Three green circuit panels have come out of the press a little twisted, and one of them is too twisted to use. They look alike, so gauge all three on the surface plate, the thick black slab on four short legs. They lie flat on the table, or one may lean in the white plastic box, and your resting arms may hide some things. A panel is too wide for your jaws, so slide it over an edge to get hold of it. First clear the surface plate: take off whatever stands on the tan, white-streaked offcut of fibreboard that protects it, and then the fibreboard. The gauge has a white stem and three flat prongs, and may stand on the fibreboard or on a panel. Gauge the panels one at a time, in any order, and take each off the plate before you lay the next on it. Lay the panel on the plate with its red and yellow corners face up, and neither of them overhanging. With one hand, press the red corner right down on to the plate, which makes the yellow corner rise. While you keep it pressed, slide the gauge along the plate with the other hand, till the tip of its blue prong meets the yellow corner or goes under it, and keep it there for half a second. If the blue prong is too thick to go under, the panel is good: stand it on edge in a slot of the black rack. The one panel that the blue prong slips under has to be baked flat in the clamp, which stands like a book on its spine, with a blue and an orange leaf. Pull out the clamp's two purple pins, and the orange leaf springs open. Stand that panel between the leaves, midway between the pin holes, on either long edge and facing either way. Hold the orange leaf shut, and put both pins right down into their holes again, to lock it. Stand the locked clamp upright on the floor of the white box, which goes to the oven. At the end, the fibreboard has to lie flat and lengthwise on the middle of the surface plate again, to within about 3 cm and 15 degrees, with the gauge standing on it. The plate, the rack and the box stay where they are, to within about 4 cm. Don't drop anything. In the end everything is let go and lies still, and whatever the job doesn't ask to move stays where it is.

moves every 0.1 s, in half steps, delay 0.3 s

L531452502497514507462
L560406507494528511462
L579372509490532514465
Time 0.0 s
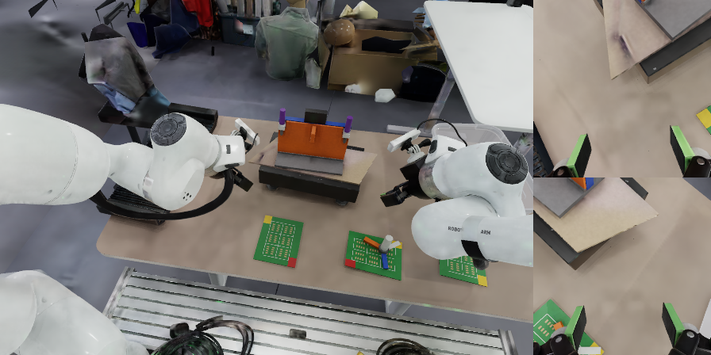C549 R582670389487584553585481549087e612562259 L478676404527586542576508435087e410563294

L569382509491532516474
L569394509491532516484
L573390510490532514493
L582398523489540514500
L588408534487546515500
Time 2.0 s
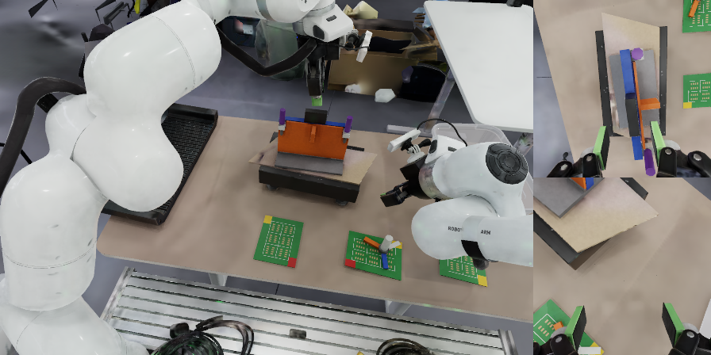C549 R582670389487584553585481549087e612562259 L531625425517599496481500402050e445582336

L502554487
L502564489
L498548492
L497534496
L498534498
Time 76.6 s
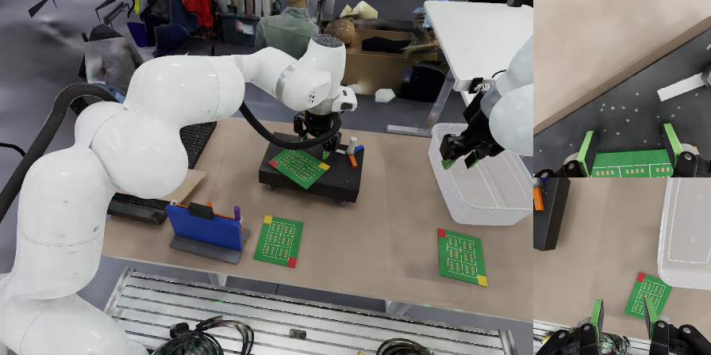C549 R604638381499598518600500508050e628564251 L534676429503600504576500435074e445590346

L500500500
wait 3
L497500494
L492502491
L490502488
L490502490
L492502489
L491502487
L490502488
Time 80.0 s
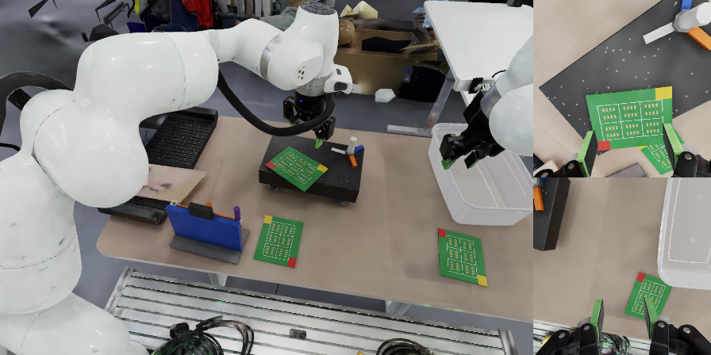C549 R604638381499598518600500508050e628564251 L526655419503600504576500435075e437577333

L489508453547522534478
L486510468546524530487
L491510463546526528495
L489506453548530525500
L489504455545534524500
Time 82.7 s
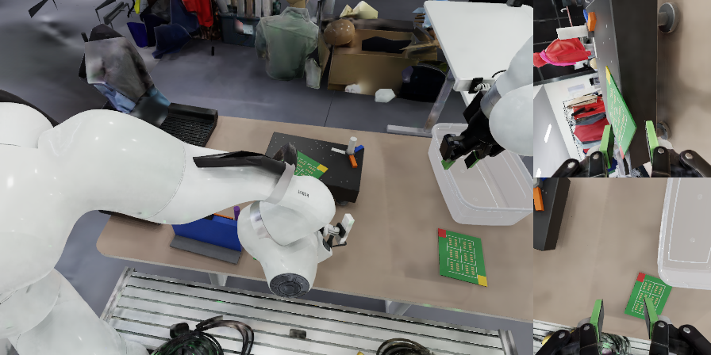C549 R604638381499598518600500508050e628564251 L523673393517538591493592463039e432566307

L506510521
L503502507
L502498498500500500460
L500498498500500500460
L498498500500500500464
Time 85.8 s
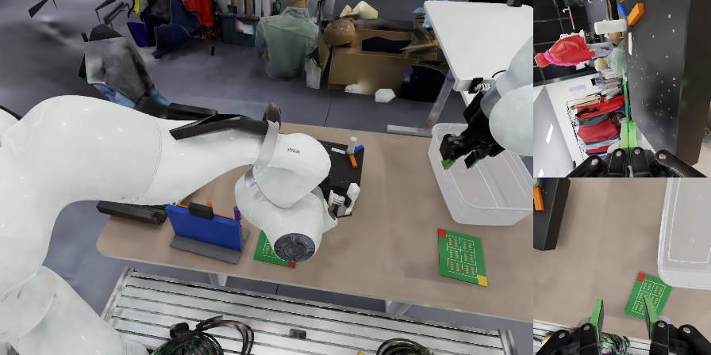C549 R604638381499598518600500508050e627564252 L525657402517538591493593463003e426565303

R371510488494510499495 L367488515492446479497
R379508486494512501500 L367492517492446481497
R373508484494512501500 L369492517490446480497
R371508486496510499500 L369490517492446479497
R373508488496510499500 L369490517492446479497
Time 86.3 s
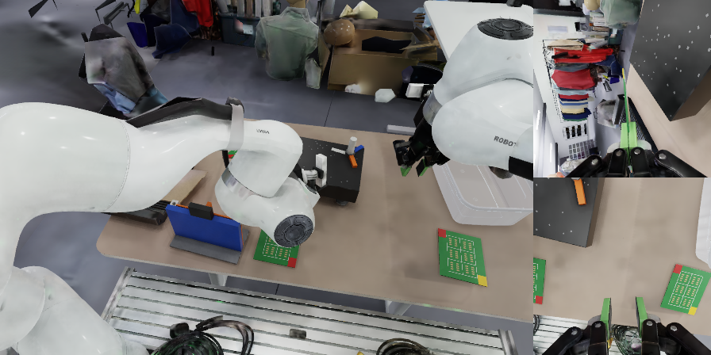C549 R576641377499599514600501500032e621562257 L496655407484542589526589463003e420564297

R373506486494512501500 L371494517492446479497
R373506486494512501500 L373492516490448480497
R373506488494510499500 L371490517492448479497
R371508486496510499500 L373490516492446477497
R369508486494510501500 L373492518492446477497
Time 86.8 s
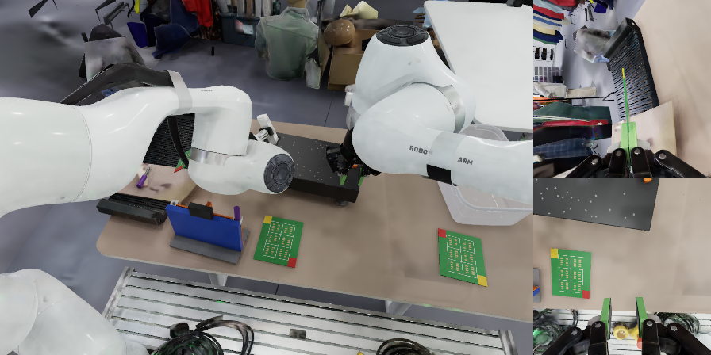C549 R542643373500600509600501490032e609562269 L461653412452554570558579479003e415563293

R373506486494512501500 L375490520492448477497
R375504487494512499500 L383492516490446478497
R371506488496510499500 L393492514490446478497
R371506488496510499500 L434492505485446476497
R374504490496510499500 L466494494485444472497
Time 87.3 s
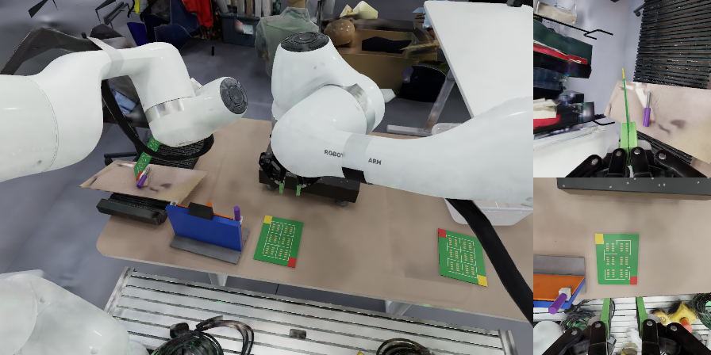C549 R508646369500600504598501481032e594568282 L426650416438569537576564510003e412563294

R426500496498506498500 L499494486482444471497
R478496502 L507492484482446471497
R513492504 L517494481482446469497
R506492499 L523492479482446469497
R499502496 L530492478482446469497
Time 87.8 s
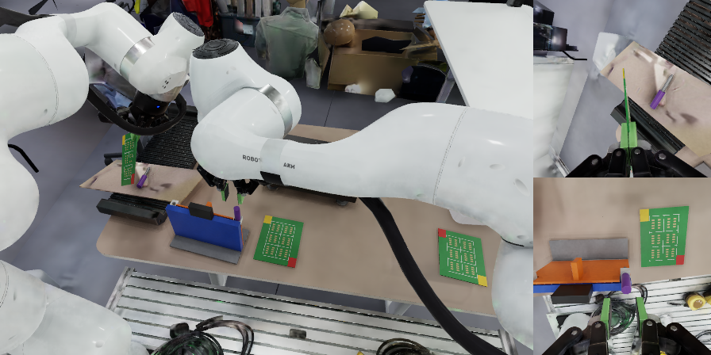C549 R481649366501600500597499474032e576579294 L412648414448585496576549544003e413564306

L536494477482446469497
L538492476481446467497
L536492477483446467497
L537492479483446467497
L539492478484446468497
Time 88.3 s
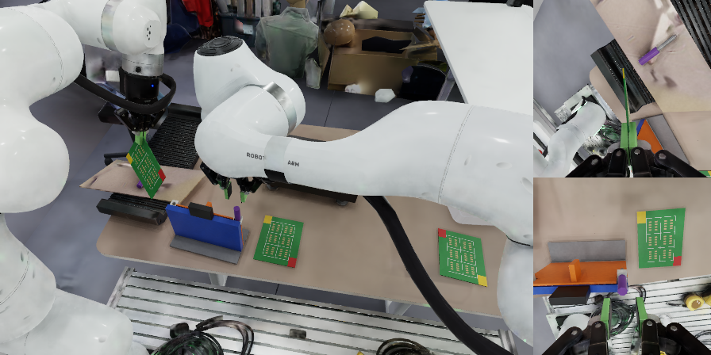C549 R482648366501600500597500474032e577578294 L419647408484591463557539572003e414566317

L539494478482446469497
L538494476483446467497
L524496485492468479497
L507498495499492494497
L507498503
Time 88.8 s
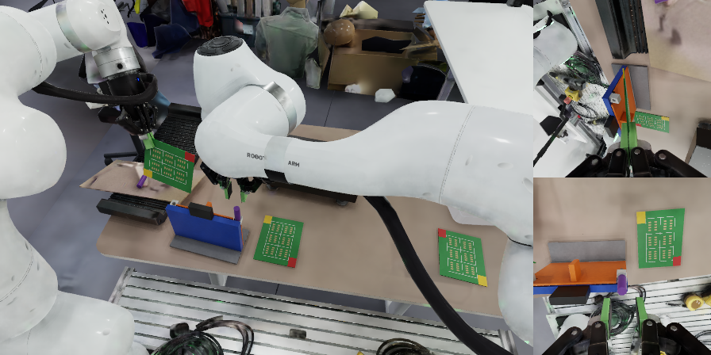C549 R482648366501600500597499474032e577578293 L429645402532582452527540587003e411566319

L503500504
L496500503
hold
hold
hold
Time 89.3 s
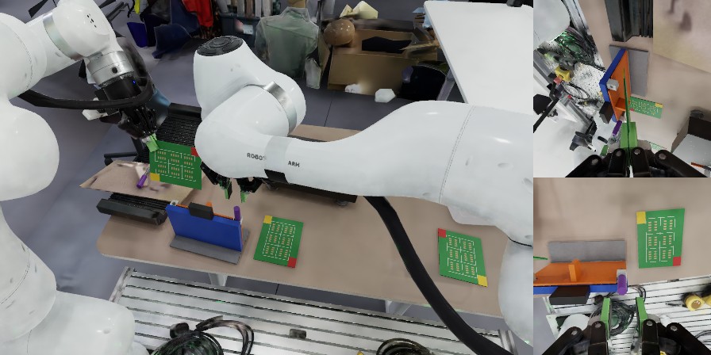C549 R482648366501600500597500474032e577578293 L430645400540579453522541589003e410566317

R498534498
R495568497500504500500
R494572499
R496548501
R500526500
R500532500
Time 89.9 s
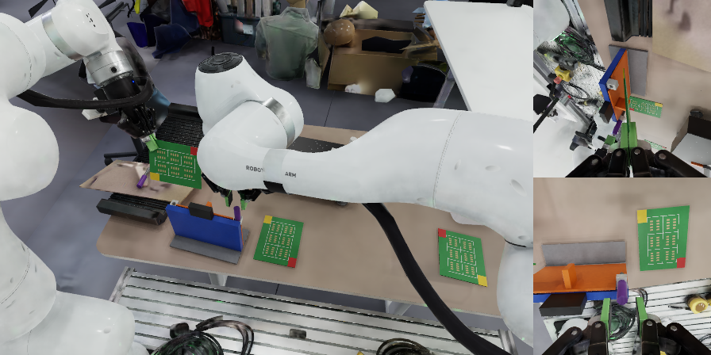C549 R481657365501600500596499472032e577578294 L431644400540579454522541589003e410566317

R498524500
R498508502
R500496500500500500468
R500496500500500500468
R500500500500500500471
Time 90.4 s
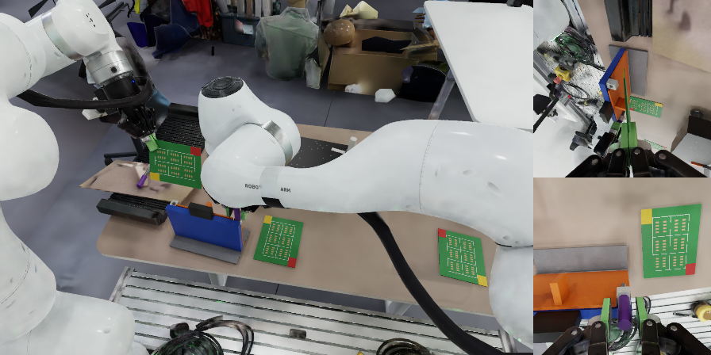C549 R481665365501600501596500472032e576579294 L431644400541579454522541589003e410566317

R500500500500500500481
R500500500500500500485
R500500500500500500485
R500500500500500500485
hold
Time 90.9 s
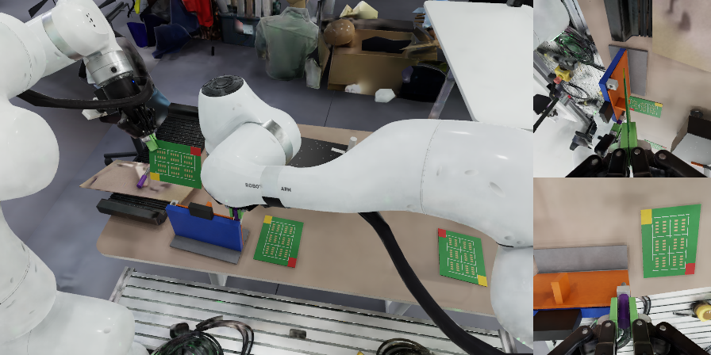C549 R481664365501600501596500472015e576579294 L431644400541579454522541589003e410566317

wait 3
R500492500
R500484500
R500476500
R500476500
R500478500
R500480500
R500478498
R500478498
R500478498
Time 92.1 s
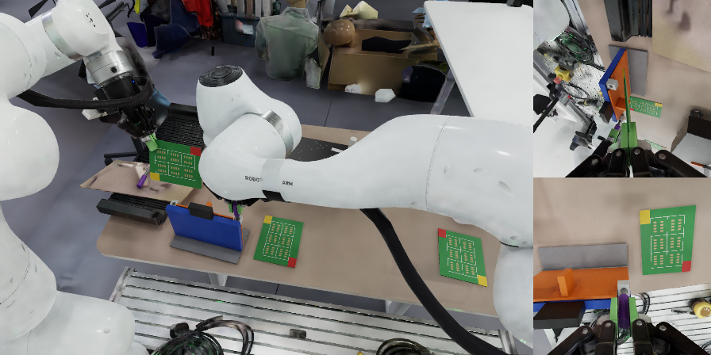C549 R481659366501600501596500472015e577578294 L431644400541579454522541589003e410566317

R500478500
R500472500
R502466498
R502478498
R500492498
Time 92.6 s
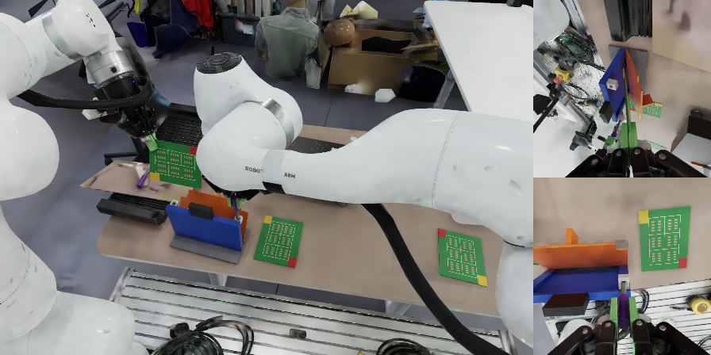C549 R481654366501600501596500472015e577578294 L431644400541579454522541589003e410566317

R498504498
hold
hold
hold
hold
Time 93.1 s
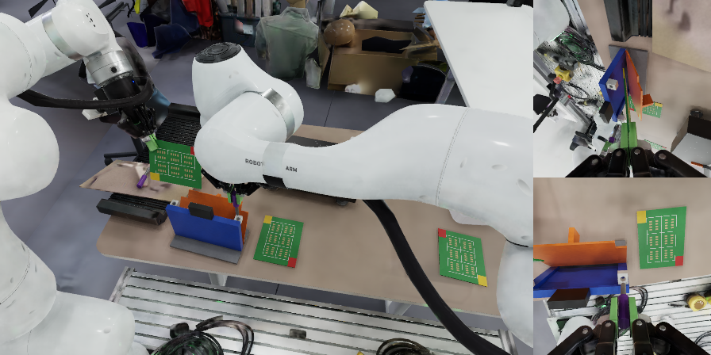C549 R481650365501600501596499472015e577578293 L431644400541579454522541589003e410566317

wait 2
L534512485
L570524472
L592534462502500502497
L584532461503500504497
L562542462
L549556460
L523568463
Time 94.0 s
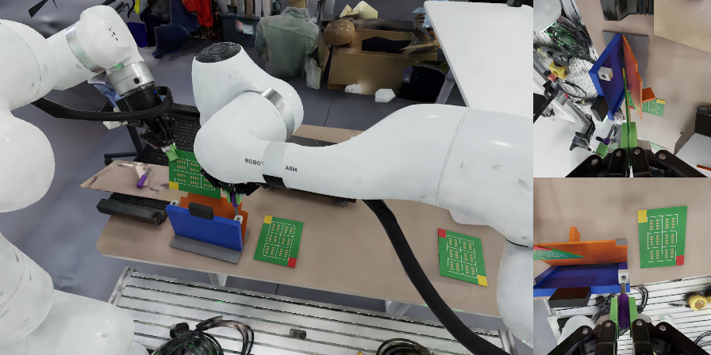C549 R481650365501600501596500472015e577578293 L444649395540579453522541588003e411565313

L505568464
L494566469
L492568469
L494540481
L498510492
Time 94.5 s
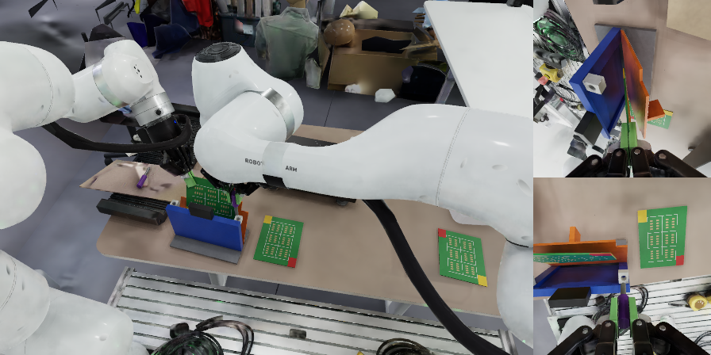C549 R481650365501600501596500472015e577578293 L452665386539579453522541588003e412564309

L500492502
L500496498
hold
hold
hold
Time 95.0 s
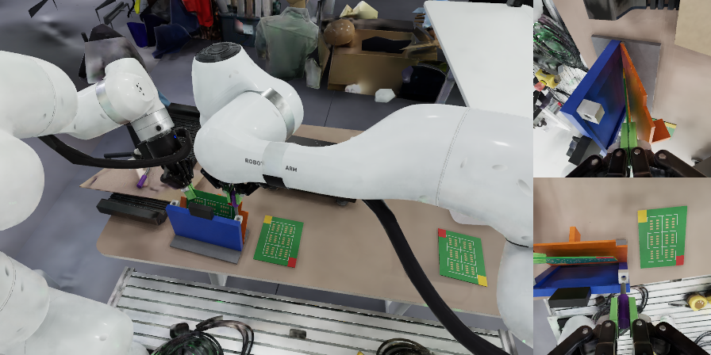C549 R481650365501600501596500472015e577578293 L452671383540579454522540589003e411564308

L497506496
L497510494
L497512496
L497510496
L497512496
L497512496
L497510496
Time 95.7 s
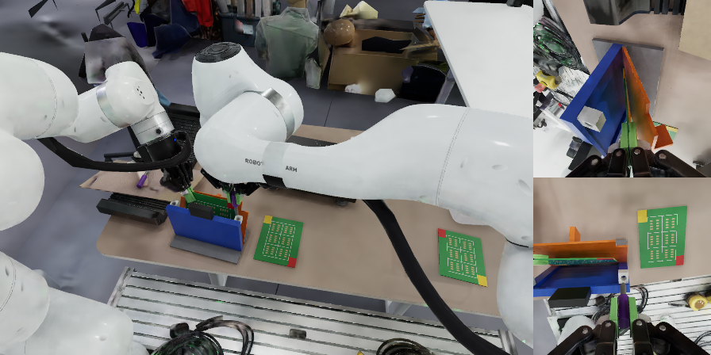C549 R481650365501600501596500472015e577578293 L451673382539579454522541589003e411564308

L500508498
L500510498
L500510498
L500508498
L500508500
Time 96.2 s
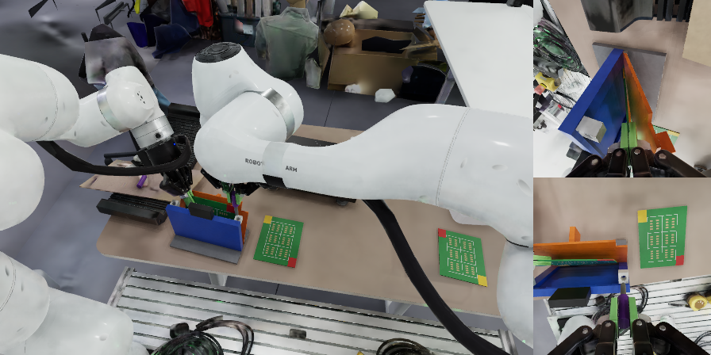C549 R481650365501600501596500472015e577578293 L451675381539580454522541589003e411564308

L500508500
L500508498
L500508498
L500508498
L500510498
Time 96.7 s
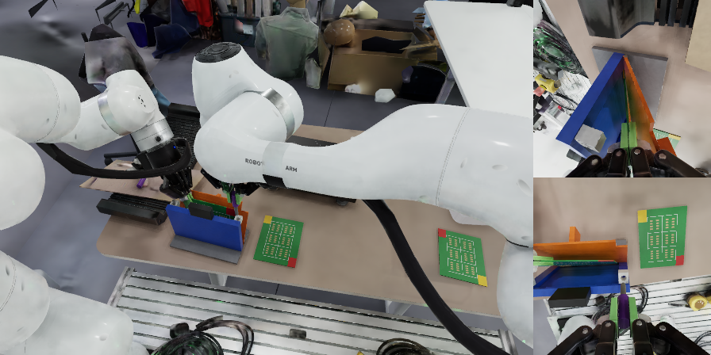C549 R481650365501600501596500472015e577578293 L450677380539580454522541589003e411564308

L500500500
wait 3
L500500500500500500514
L500500500500500500511
L500500500500500500510
hold
L502506502
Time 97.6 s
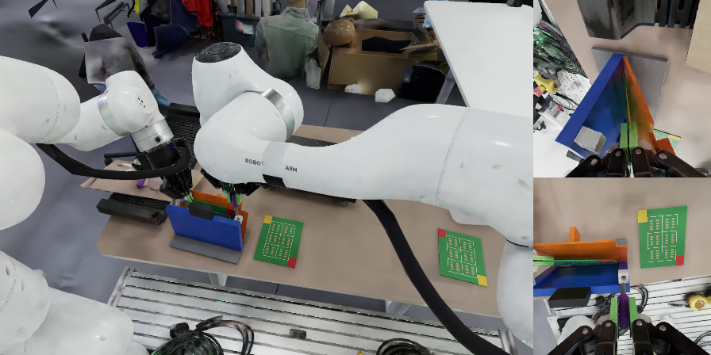C549 R481650365501600501596500472015e577578293 L450677380539579454522541589008e411564308

L502504502
L502504502
L502504502
L502504502
L502504502
L502504502
L503488507
L505472515
L506458521
L505456517
L503460514498500500540
L503458516498500500540
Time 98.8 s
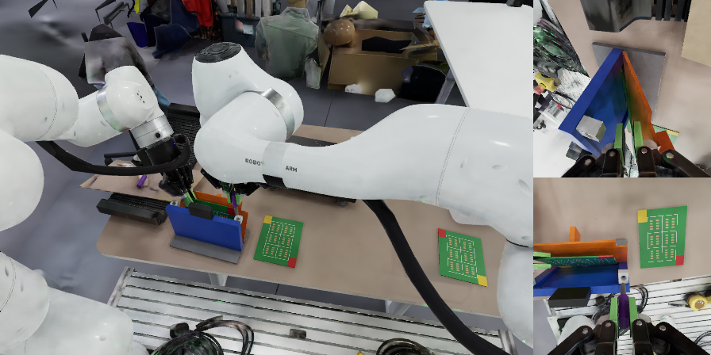C549 R481650365501600501596500472015e577578293 L451674382539580454522540589014e411564308

L503456516500500500540
L503458516500500500540
L500476508498500500540
L498490502498502500540
L498500500500502500537
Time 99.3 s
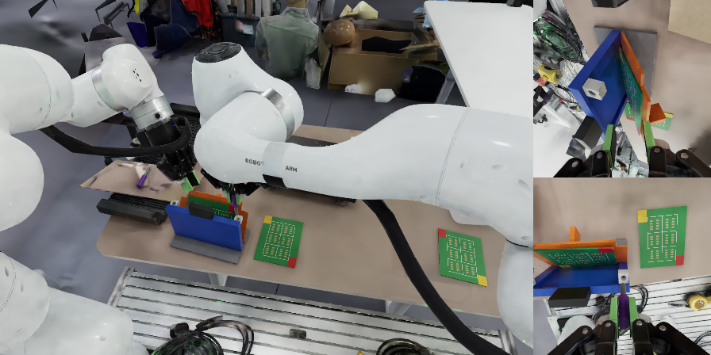C549 R481650365501600501596500472015e577578293 L452664386540580454521540589038e411564308

L498498500500500500528
L498494500500500500520
L498496498500500500511
L500496498
hold
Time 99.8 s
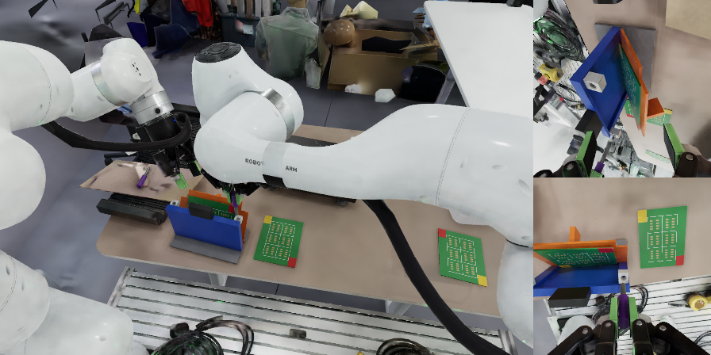C549 R481650365501600501596500472015e577578293 L452662387539579454522541589080e411564309

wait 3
L505516493487504505500
L511530484475508509500
L512540488479506506500
L507536493491502504500
L494520479500500500500
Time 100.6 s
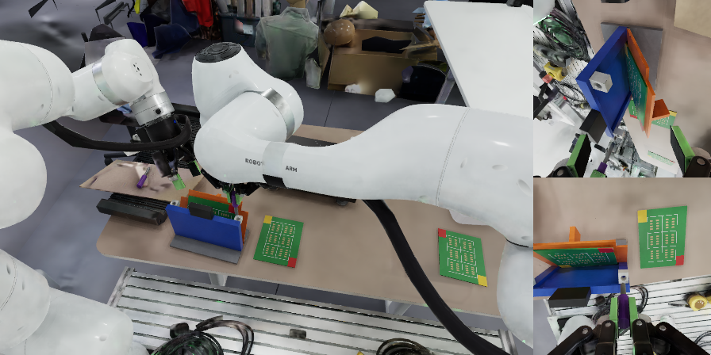C549 R481650365501600501596500472015e577578293 L453663385537577448522546586088e412564309

L495516473506500499500
L494508471507500497500
L492500467509500496500
L490498471519500494500
L490502471529500492500
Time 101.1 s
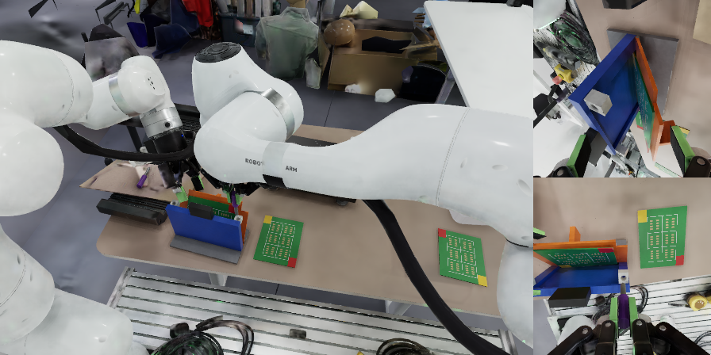C549 R481650365501600501596500472015e577578293 L453670380534575444523551583088e413565313

L493506475533498492500
L497510482533498492500
L498512490533500490500
L498510488533500490500
L498508488533500490500
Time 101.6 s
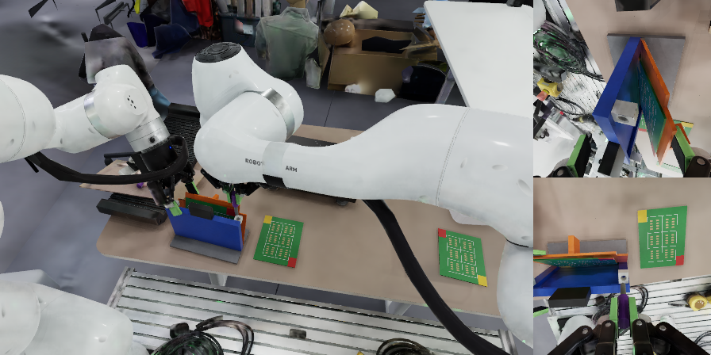C549 R481650365501600501596500472015e577578293 L451670374539583461526531592088e407564293

L498508488535498489500
L501506494519498494500
L499504496
L501500504498502500460
L501500504500502500460
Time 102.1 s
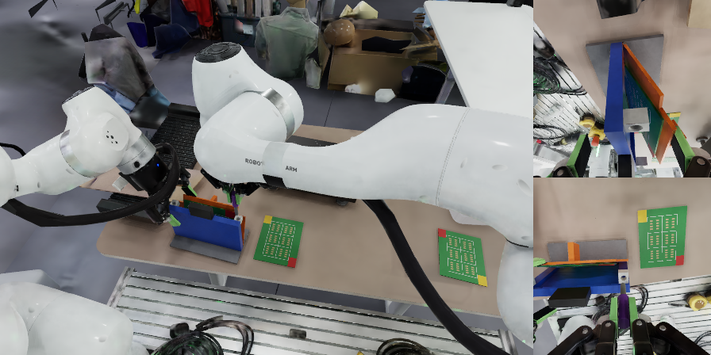C549 R481650365501600501596500472015e577578293 L451672371547587487527501596088e401567273

L500500500500500500460
L500500500500500500460
L500500500500500500460
L500500500500500500460
L500500500500500500460
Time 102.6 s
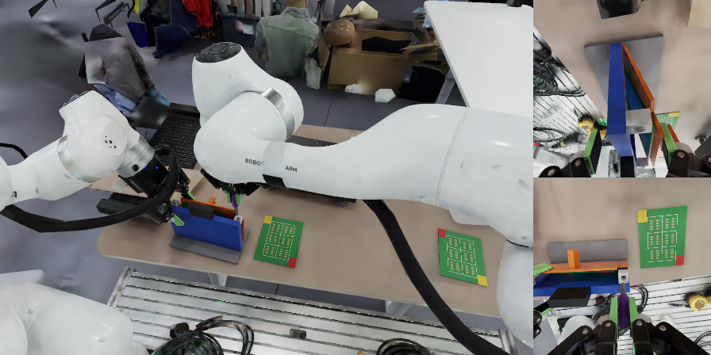C549 R481650365501600501596500472015e577578293 L451672371547587487527500596062e401568271

L500500500500500500460
L500500500500500500469
L501500504502500500478
L501500504502500500479
L501500504502500500479
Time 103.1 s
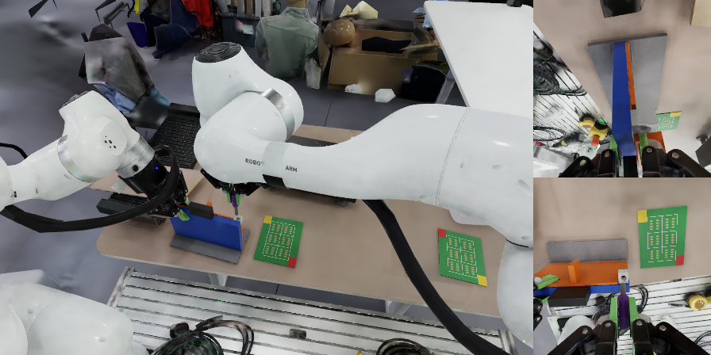C549 R481650365501600501596500472015e577578293 L451672371547587486527500596021e401568271

L501500504500498500479
L501500504
L501500504
hold
hold
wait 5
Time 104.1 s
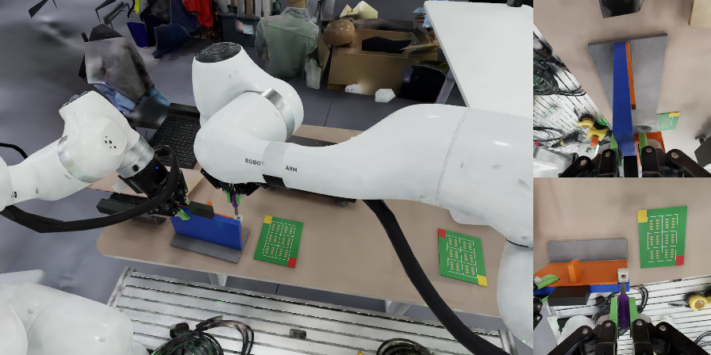C549 R481650365501600501596500472015e577578293 L451672371547587487527500596021e401568271

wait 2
R501506504
R502510508
R502510508
R499512504
R500514500
R500514500
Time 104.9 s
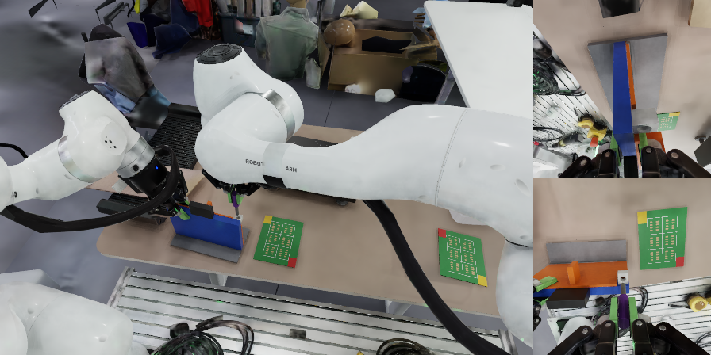C549 R481651366501600501596500472015e577578294 L451672371547587487527500596021e401568271

R498512500
R498510502
R500512502
R500514502
R498514500
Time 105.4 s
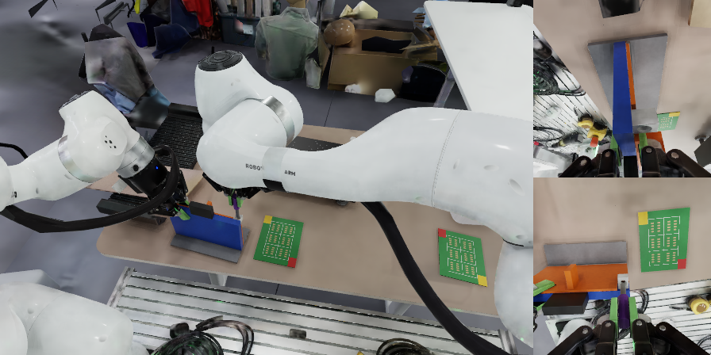C549 R481654366501600501596500472015e577578294 L451672371547587487527500596021e401568271

R498512500
R498512500
R500512502
R500512502
R498514502
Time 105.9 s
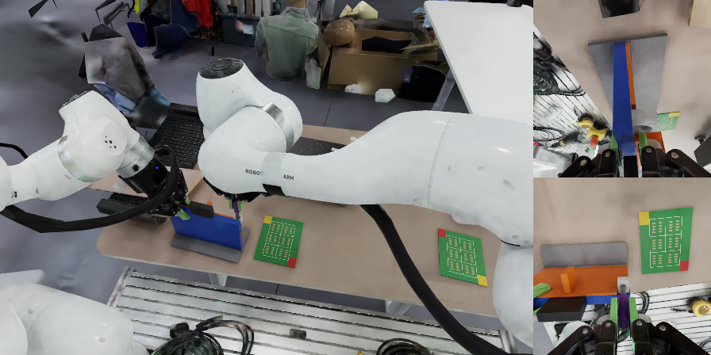C549 R481657366501600501596500472015e577578294 L451672371547587487527500596021e401568271

R498514500
R498512500
R498512500
R498512502
R500512502
